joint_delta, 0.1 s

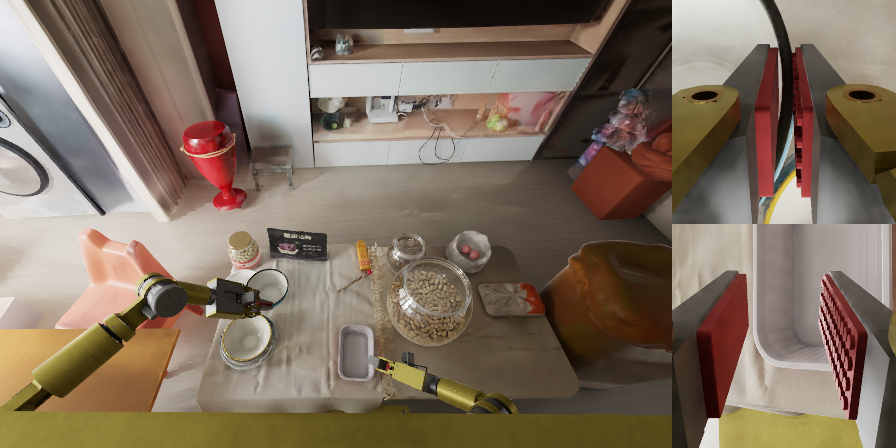R joints -122 90 -125 102 3 -33 -146, 316 -122 129, 45 56 -69, -5 -76 -65, 27. L joints -92 -76 125 -95 -32 57 53, 462 211 182, 27 -53 -81, -96 -19 -20, 5. Torso joints 161. Base. Camera 60 1 1022, 66 0 -75, 0 -100 0

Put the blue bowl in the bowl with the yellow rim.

L574534439451445521610495
